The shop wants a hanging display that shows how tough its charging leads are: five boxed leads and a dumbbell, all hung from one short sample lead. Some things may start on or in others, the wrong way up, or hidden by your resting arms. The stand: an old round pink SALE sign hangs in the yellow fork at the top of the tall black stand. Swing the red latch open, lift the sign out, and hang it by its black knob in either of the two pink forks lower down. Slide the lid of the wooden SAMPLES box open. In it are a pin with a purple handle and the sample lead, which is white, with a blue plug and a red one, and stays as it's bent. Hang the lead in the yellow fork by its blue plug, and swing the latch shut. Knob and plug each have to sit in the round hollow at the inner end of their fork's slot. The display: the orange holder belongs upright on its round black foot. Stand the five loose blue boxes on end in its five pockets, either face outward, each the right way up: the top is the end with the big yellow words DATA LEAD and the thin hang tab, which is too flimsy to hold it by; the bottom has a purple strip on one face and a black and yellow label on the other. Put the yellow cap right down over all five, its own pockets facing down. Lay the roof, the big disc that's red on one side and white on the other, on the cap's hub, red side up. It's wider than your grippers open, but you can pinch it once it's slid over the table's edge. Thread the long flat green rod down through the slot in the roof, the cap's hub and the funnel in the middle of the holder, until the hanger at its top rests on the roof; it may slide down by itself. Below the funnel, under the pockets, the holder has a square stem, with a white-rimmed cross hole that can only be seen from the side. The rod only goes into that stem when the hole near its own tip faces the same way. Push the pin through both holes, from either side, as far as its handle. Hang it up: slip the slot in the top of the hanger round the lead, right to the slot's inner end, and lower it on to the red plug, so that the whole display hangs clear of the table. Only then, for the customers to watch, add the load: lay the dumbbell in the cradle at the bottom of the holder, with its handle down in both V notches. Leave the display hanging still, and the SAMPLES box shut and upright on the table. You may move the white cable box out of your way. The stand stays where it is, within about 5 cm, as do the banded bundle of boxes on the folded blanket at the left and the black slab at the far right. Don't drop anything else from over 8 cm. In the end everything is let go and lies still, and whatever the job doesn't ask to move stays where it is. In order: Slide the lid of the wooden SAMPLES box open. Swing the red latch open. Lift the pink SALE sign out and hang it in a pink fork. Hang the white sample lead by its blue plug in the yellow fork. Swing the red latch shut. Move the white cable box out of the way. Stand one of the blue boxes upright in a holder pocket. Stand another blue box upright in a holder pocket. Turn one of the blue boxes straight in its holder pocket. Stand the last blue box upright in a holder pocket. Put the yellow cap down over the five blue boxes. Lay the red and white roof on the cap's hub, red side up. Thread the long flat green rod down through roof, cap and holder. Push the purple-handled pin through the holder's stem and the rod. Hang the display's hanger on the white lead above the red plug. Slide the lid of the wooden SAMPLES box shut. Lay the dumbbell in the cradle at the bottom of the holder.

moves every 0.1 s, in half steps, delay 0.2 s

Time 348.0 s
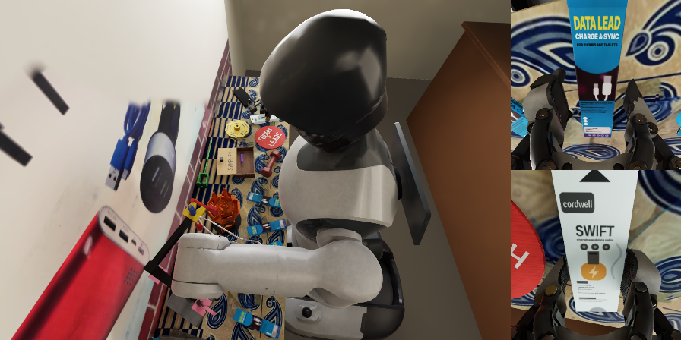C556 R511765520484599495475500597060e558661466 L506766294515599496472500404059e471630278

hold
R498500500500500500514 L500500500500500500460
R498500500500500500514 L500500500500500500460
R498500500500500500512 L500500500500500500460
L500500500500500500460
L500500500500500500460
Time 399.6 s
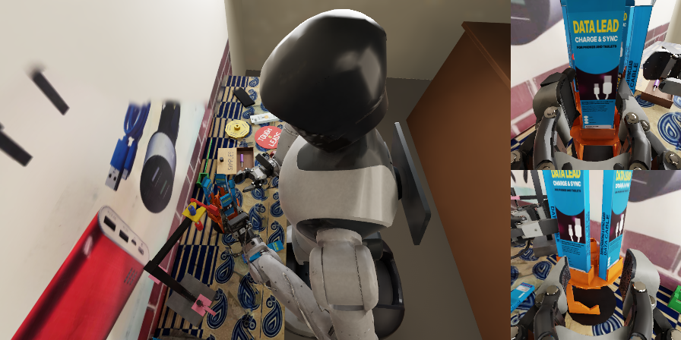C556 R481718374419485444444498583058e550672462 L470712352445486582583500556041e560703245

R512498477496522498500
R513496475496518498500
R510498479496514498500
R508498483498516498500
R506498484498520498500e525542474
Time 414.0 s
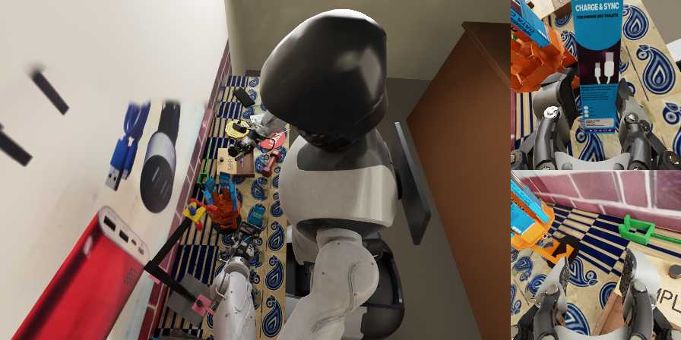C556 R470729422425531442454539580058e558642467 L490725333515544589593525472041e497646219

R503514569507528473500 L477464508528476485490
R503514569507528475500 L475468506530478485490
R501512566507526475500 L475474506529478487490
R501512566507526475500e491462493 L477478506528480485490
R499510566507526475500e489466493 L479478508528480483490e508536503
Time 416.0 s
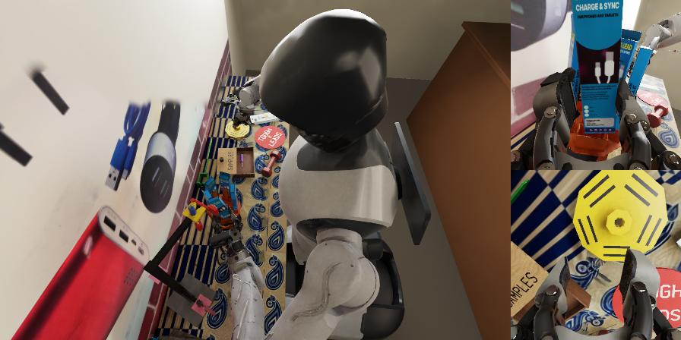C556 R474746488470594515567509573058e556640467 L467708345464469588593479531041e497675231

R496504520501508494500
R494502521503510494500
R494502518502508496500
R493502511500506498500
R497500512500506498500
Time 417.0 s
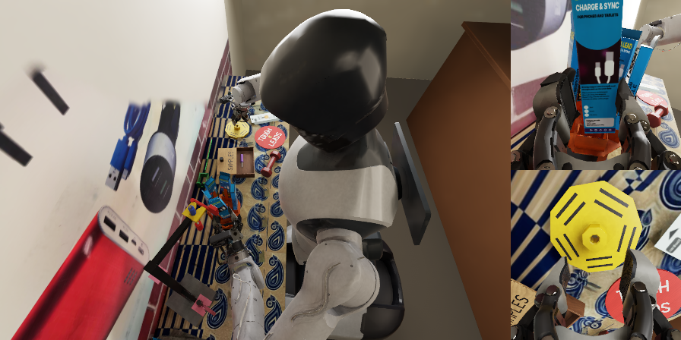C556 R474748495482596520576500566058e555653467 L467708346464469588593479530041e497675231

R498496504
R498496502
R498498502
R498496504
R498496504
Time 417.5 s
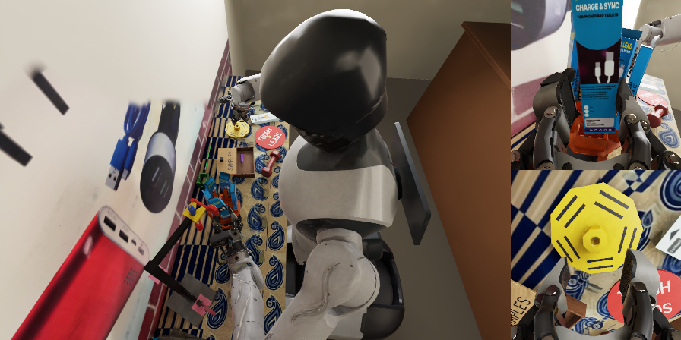C556 R474748495482596520576501565058e555654467 L467708346464469588593479530041e497676231

R498496502
R498498502
R498498504
R498496504
R498496502
R498498502
R498498502500496500500 L497504506500500500506
R498498504500492500500 L495508510502500502500
R498496504502482500500 L495510514504502502500
R499498506502474500500 L495512514
R501498506502468500500 L497512510
R503498508500464498500 L500514504502500500500
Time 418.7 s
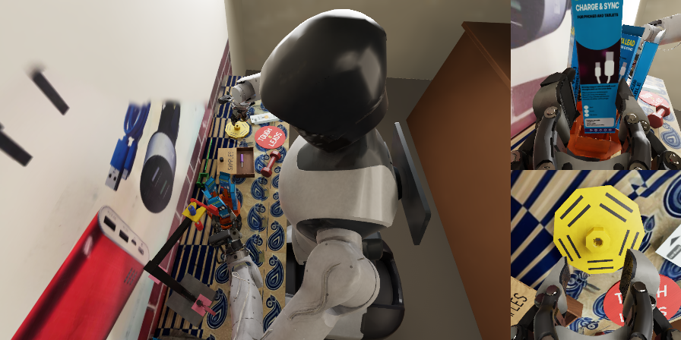C556 R473748495479596517567501574058e555653467 L466710348465467588593480530041e496677233

R505498511502462498500 L498512500
R503498510502464500500 L496510500
R503498508502462500500 L498508500500500504500
R503500510502462498500 L504510502499500506500
R505500511502464498500 L512514505496500516500
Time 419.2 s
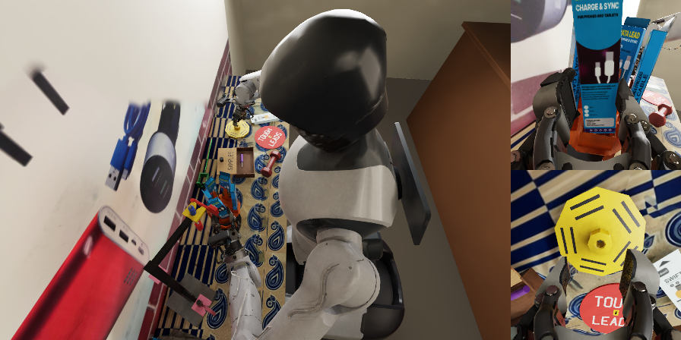C556 R472748495474596509538501593058e555651467 L465713348465467588594480529041e496679236

R499498506500470500500 L515516508492500523500
R499498506500478500500 L514514505492500519500
R500498504500480502500 L510514505493500511500
R498498504500478502500 L508514505491500507500
R499498506500476500500 L508514505491500507500
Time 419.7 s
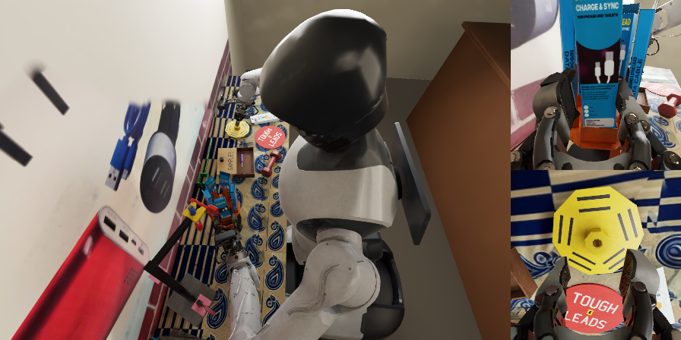C556 R473748496473596502512501599058e555651467 L468715349470466589595496531041e496680237

R497500506500486500500 L506508503495500506500
R496498504500480502500 L504504500
R498496502500468502500
R495496506502464502500
R493496505500462502500
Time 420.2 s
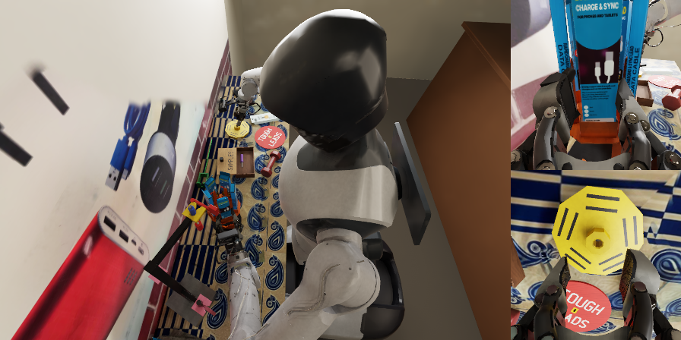C556 R474748496474596496489501599058e554654467 L468717349471469590595500531041e495680238

R494498503500462502500
R493498505500464502500
R494496503500464502500
R492496503498464502500
R492496503498468502500
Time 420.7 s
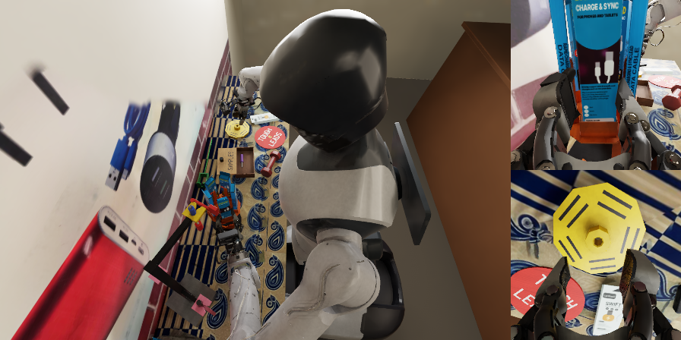C556 R474748497477597488455501589058e552658466 L468717349471468590595500531041e495680238

R490496501500472504500
R499494508502478500500
R501490514500484500500
R499490512498492500500
R499490512e488480501
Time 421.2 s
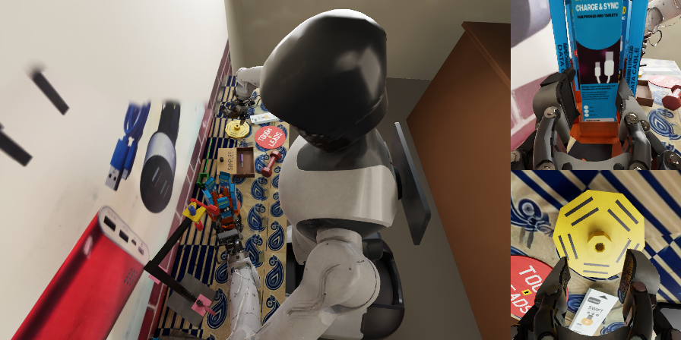C556 R473749496479596483437499578058e547656466 L468717349471468590595500531041e495680238

R497488510
R494492503
R494494501e506506501
R496496502e510510499
Re514512499
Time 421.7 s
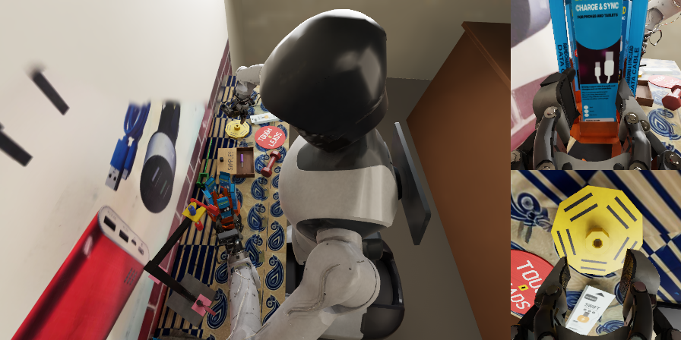C556 R473748497479596483436500577058e544652467 L469717349471468590595500531041e495680238

Re514514499
Re514514499
R498504500 L500500500498500500517
R498510498 L500500500498500500517
R498524496 L501498490502500500512
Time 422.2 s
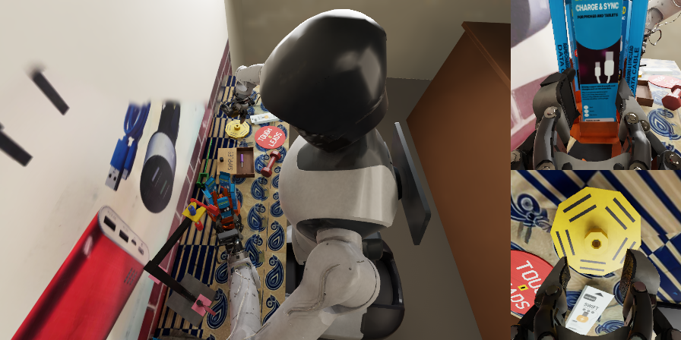C556 R473748497479596482436500577058e543652467 L469718349471470591595500530045e496680237

R496534496 L500498482
R500544496 L503506468
R498544496 L506510458
R500538496 L506500458498498502500
R500530498 L504486464494500499500
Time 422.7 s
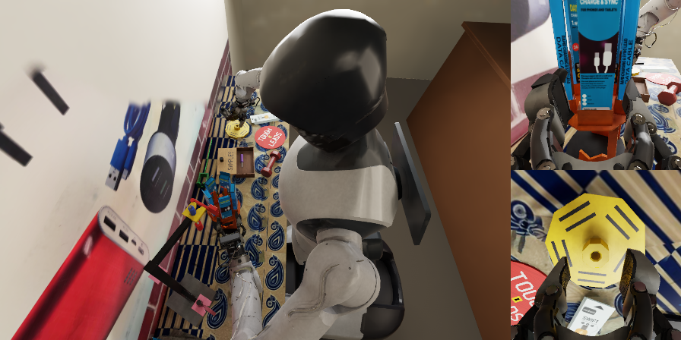C556 R471755496478596482436500577058e539654466 L471720344472469591595500530057e497678234

R502520500 L501456470490502499500
R502514500 L499432470486502499500
R502508500 L497420470484504498500
R502504500 L497418470484504496500e543422430
L495426473486502499500e548436443
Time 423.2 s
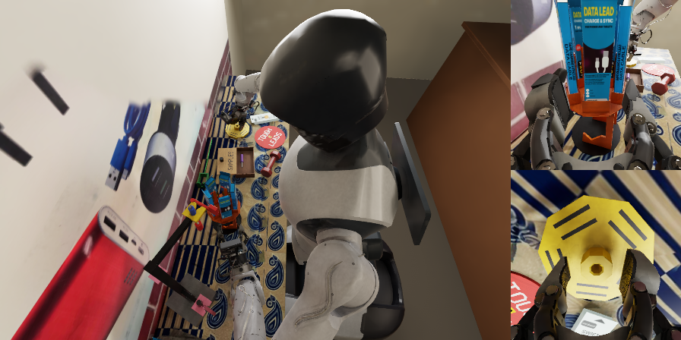C556 R471760496479596482436501577058e536656465 L473711337473481595596500527057e501667223

L495424473488502501500
L495424473488502501500
L494428475488502501500
L493450485494500501500
L493458489496500502500
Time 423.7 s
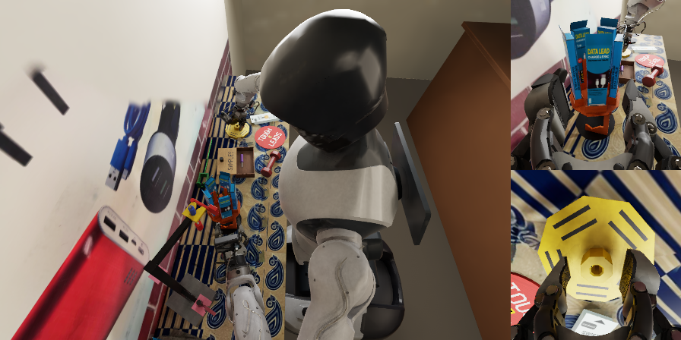C556 R471760496479596482436500577058e536656465 L474697330477497597597499523057e512652211

L495462487494500501500
Re494490499 L493458487496500504500
Re492490499 L495464491496500502500
R496498500 L495470493
R492496497 L495472493498500502500
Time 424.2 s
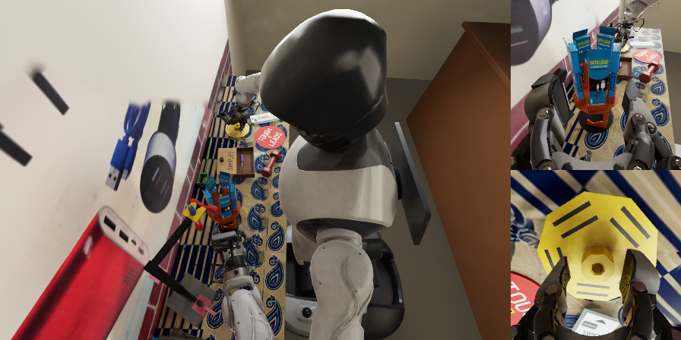C556 R472760496480596483436501577058e536656465 L475690327478503597597499522057e520646207

R496498498 L494480495
L494480495
L496480496500500502500
L494478495498500502500
L494476495
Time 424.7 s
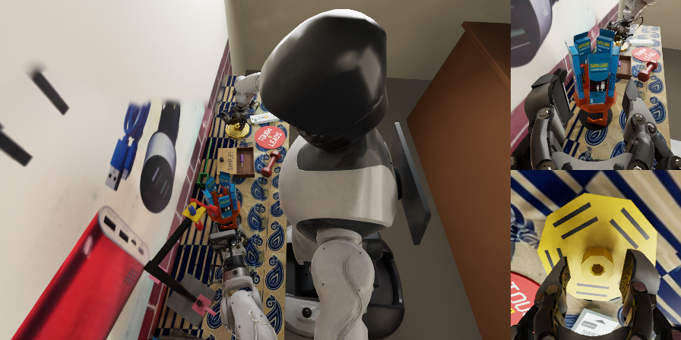C556 R471760496480596482436500577058e535655465 L475687326478505598598499522057e523644206

L494482497
L496488500
L496490500
L496490500
L496490500
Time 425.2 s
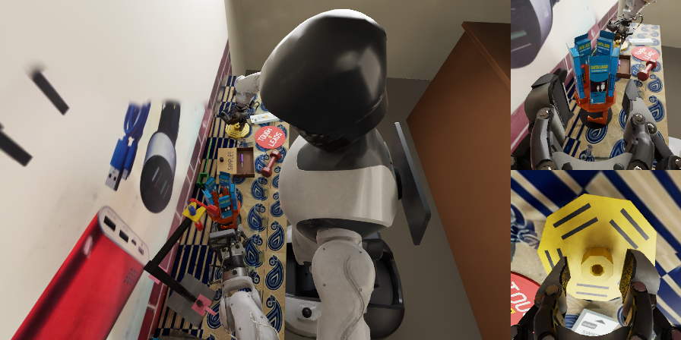C556 R471760496479596482436500577058e535655465 L475685326478506597598499522057e525643205

L496490502
L496490502
L496494500
L496494500
L496494500
L496494500
L496494500
L498496500
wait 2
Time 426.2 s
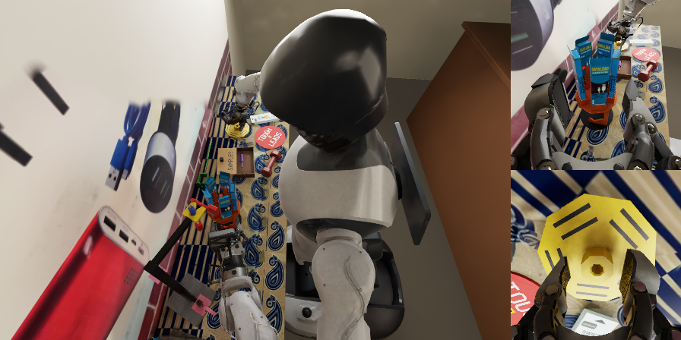C556 R471760496479596482436500577058e535655465 L474684326478505597598500522057e525643205

hold
R500500500500500500460
R500500500500500500460
R500500500500500500460
R500500500500500500467
R500500500500500500467
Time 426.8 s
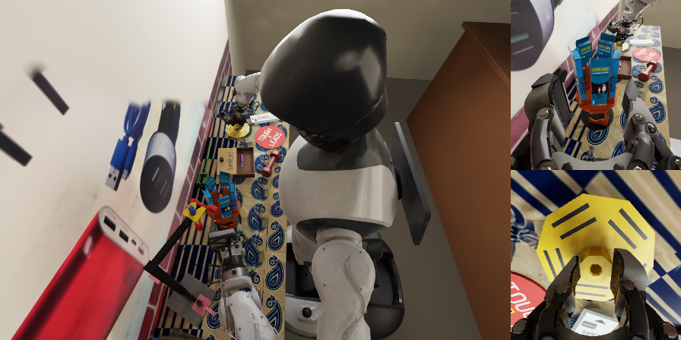C556 R471760496479596482436500577034e535655465 L474684326478505597598500522057e525643205

R500500500500500500467
R500492500
R500486500
R497466492
R496450483502498502490
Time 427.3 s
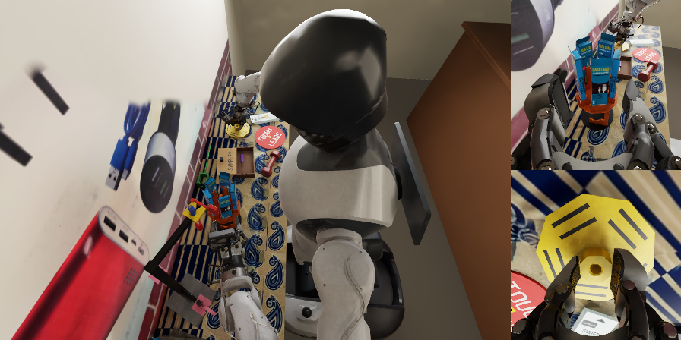C556 R472759496480596483436500577034e538654465 L474684326478505597598500522057e525643205

R488432459504496504490
R488426440505496507490
R484422416505494509490
R485422408505492509490
R484424400505486509490
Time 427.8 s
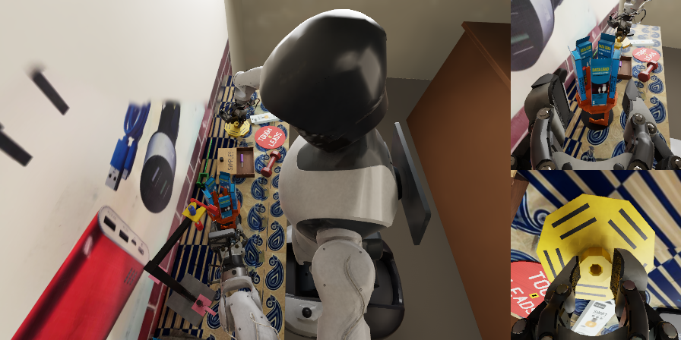C556 R471745485480597487434496575034e550650467 L474684326478505597598500522057e525643205

R482428400505486509490
R482430400505486509490
R484428400503486506490
R484426402502488504490
R481426406500488504490
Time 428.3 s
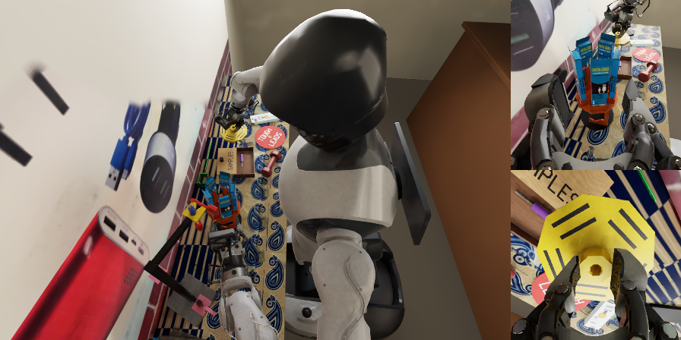C556 R469729460477597489427490567034e559649467 L474684326478505597598500522057e525643205

R479424407500488504490
R479422407500488504490
R481418408500486504490
R483416412500486504490
R485414412502486504490
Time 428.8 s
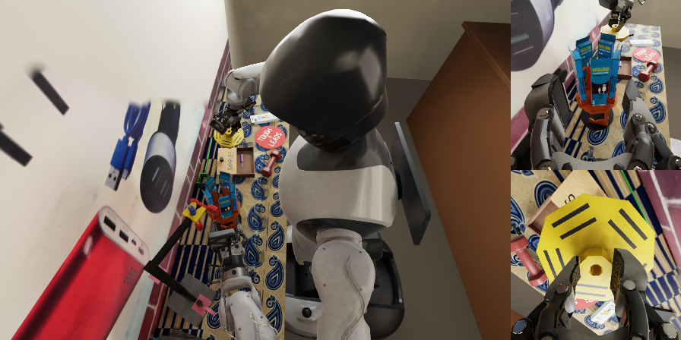C556 R466711438478596486421491561034e556647467 L474684326478505597598500522057e525643205

R489414412502486504490
R493416409502484504490
R495418409504484504490
R500422403502482504490e433486491
R502428402502482502490e429478487
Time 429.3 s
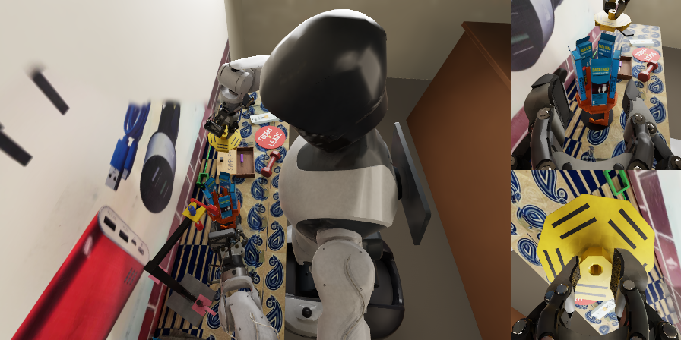C556 R465691416478596484416490553034e545643467 L474684326478505597598500522057e525643205

R503448410500484500490
R502458424500484500490
R501462432500486500490
R498476456500492500490
R497480453498490500490
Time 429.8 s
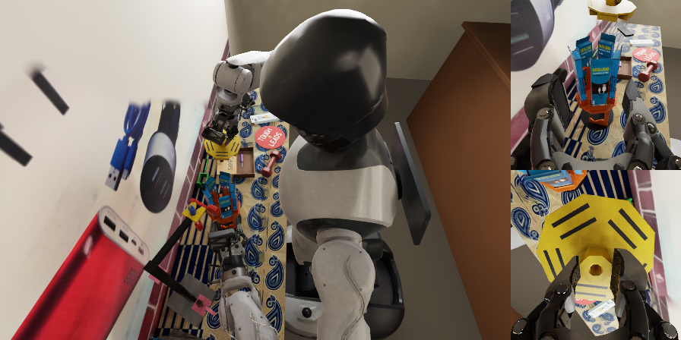C556 R467679395481596481410491542034e531637464 L474684326478505597598500522057e525643205

R498480439496488498490
R496476425496484498490e453452471
R495484451498488500490e474454479
R494492457500488498490
R494498439496486496490
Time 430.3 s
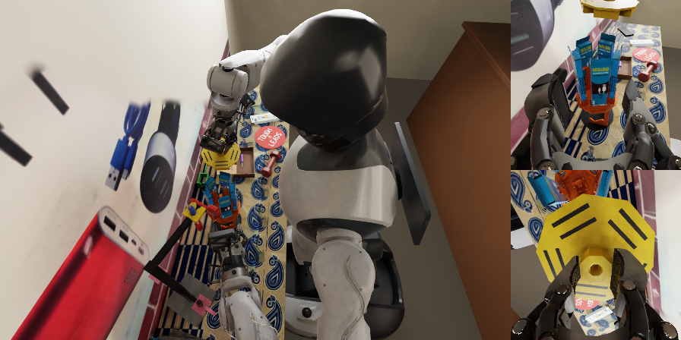C556 R466674382485596476406493533034e521630458 L474684326478505597598500522057e525643205

R496500423496482496490
R499512432498482496490e458466462
R498520443498486496490e467466465
R498522460502490496490
R499516466502492498490
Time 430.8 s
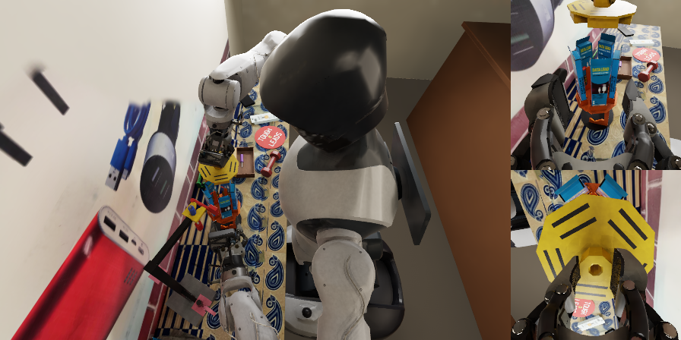C556 R466676367492596472402498521034e513624452 L474684326478505597598500522057e525643205

R501518474500494498490
R500520484500496498490
R497518490e495480487
R497514490500496500490e497476488
R499512494
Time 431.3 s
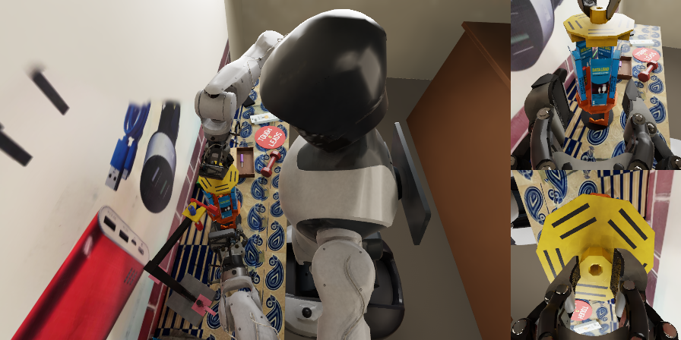C556 R466681361495596472401500517034e509621447 L474684326478505597598500522057e525643205

R499510494
R498510496
R500512496
R500510498e499490494
R500504498e501488494
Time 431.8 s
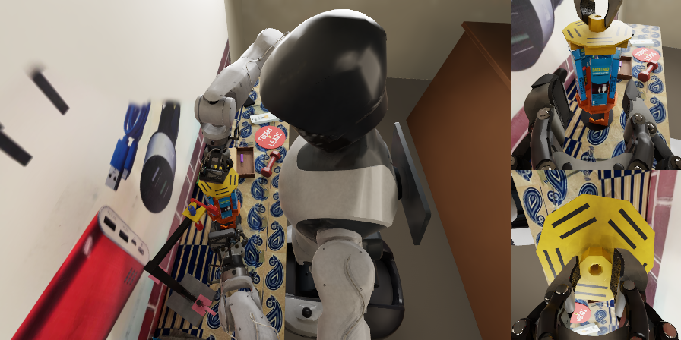C556 R466683360495596472401500516034e508619446 L474684326478505597598500522057e525643205

hold
hold
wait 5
R498506498502498500504
R496512498
R496518498
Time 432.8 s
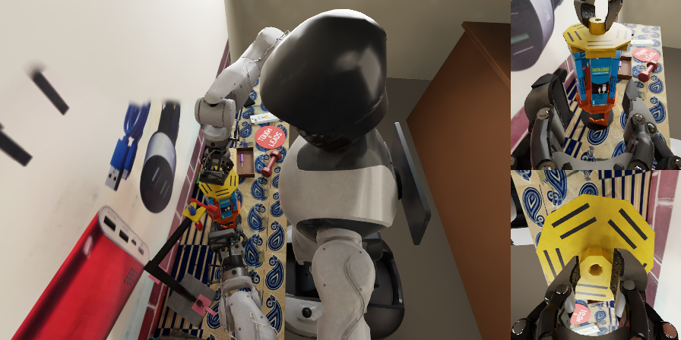C556 R466684360495596473401500515034e508618445 L474684326478505597598500522057e525643205

R496520500500500498500
R498520500
R500520500
R502518500
R502516500
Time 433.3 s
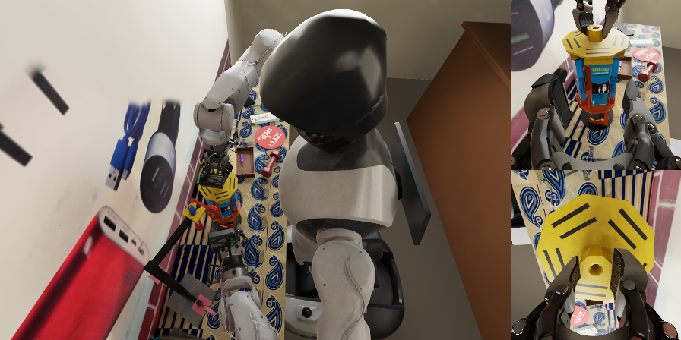C556 R465688359496596473401500515034e507619445 L474684326478505597598500522057e525643205

R502514500
R502514500
R502516500
R502518502
R502516502
